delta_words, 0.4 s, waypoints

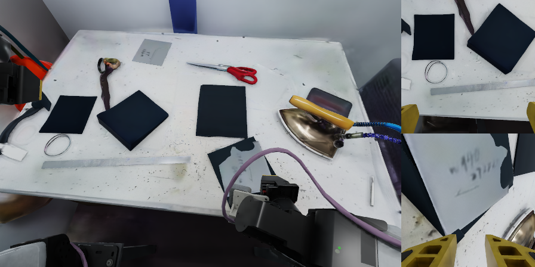R 150 481 112, 0 75 66, 4 -66 75, 25. L -352 262 234, 2 89 45, 100 0 -4, 94. Camera 555, -2 88 48, 100 2 0

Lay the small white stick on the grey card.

R right 84 up 3 away 41 tipnear 7 cw 25 tipleft 13 open 1
